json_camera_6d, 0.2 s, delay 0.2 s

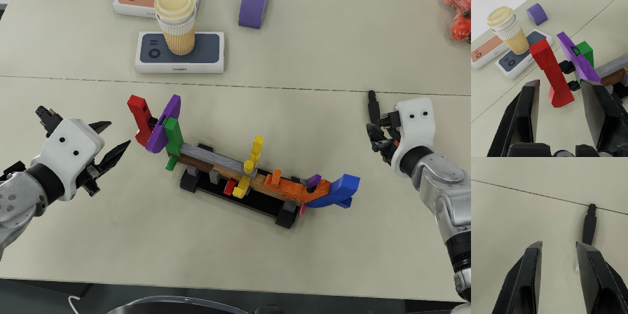R 243 -53 677, -24 -54 81, 97 -22 13, 24. L -164 -30 546, 51 -52 69, 70 71 2, 32. Camera 683, 0 -41 -91
{"right": {"position": [0.243, -0.053, 0.677], "rotation": [-0.109, -0.809, -0.577, 0.966, -0.224, 0.131], "gripper": 0.024}, "left": {"position": [-0.164, -0.030, 0.546], "rotation": [0.501, -0.471, -0.726, 0.702, 0.712, 0.023], "gripper": 0.032}}

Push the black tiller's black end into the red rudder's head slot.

{"right": {"position": [0.267, -0.038, 0.703], "rotation": [-0.030, -0.828, -0.559, 0.995, -0.078, 0.062], "gripper": 0.024}, "left": {"position": [-0.167, -0.027, 0.540], "rotation": [0.567, -0.346, -0.747, 0.613, 0.784, 0.102], "gripper": 0.032}}
